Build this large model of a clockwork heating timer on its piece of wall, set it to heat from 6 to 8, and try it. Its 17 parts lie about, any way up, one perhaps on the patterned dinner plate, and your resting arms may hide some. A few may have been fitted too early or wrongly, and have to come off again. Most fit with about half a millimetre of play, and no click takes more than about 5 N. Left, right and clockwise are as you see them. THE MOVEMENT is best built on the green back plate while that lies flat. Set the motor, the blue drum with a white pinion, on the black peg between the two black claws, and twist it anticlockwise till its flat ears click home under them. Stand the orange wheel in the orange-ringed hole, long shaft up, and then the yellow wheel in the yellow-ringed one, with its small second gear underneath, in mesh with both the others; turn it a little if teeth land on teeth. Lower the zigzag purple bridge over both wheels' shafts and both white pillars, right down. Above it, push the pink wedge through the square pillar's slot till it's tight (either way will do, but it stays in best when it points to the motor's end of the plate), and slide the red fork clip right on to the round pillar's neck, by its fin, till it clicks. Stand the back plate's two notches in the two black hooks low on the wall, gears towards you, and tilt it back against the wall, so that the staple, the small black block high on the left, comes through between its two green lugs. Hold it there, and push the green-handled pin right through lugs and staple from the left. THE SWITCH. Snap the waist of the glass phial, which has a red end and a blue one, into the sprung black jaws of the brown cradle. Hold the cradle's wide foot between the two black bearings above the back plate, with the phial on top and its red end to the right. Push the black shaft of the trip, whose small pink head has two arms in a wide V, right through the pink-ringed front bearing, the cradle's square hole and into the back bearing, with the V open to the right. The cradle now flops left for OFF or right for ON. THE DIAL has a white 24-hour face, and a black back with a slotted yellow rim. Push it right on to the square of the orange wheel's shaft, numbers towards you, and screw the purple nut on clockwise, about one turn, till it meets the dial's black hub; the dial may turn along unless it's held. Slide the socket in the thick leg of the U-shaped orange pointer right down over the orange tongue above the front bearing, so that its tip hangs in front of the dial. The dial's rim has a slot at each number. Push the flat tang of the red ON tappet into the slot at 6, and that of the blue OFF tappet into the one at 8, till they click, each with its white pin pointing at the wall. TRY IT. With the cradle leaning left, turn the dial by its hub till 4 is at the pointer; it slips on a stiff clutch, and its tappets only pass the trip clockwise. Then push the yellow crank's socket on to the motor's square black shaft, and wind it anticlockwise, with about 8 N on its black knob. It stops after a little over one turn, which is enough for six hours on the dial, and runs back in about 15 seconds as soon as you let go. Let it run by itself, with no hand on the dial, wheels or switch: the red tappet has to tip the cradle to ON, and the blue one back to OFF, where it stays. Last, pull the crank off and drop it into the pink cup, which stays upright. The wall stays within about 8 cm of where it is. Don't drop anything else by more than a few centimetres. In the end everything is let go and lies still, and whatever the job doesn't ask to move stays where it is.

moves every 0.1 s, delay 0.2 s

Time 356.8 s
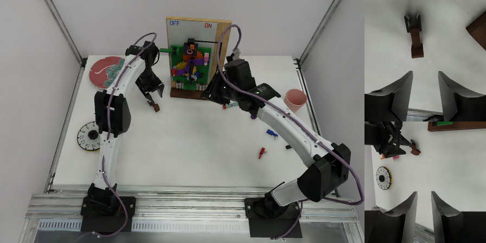C560 R522676382457563564582557499024 L471719408502600509583493556040

R500496501 L502507500500497502500
R499496501 L502503500
R500496501 L502503499
R500497501 L502503498
R500498501 L502502497
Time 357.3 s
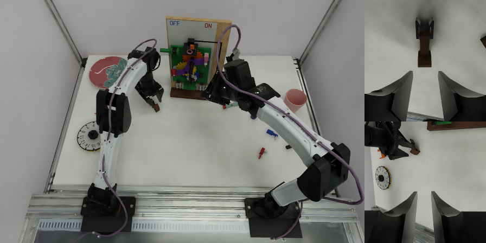C560 R522676382457563564582557500024 L470725406498600505579498561040

L501502496
L501501497
hold
L499498500
L499498500
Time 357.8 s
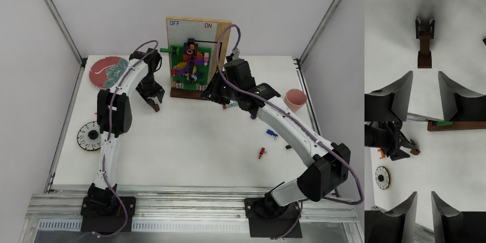C560 R522676382457563564583556500024 L471726405497600504579500561040

L500498500
L500498500
L500498500
L500498500
L500498500
L500498500
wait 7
L500506501
L500513501499500499500
L500518501
L501517503
L501515504
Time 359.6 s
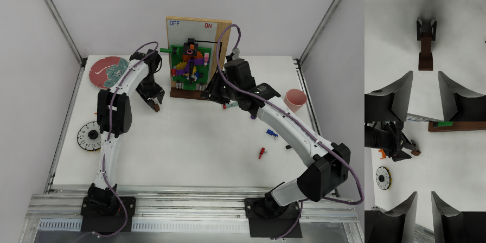C560 R522676382457563565582557501024 L470728405497600503579501562040

L501513504
L501514504
L501516502
L501515503
L500516503
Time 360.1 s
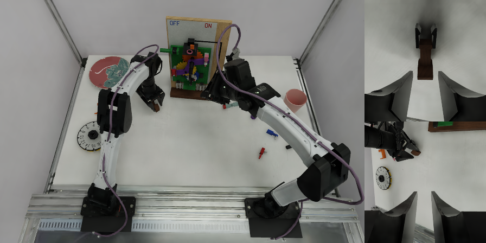C560 R522676382457563565582557501024 L471731405497600504579500562040

L500514502
L500513501
L500512500
L500510501
L500509501
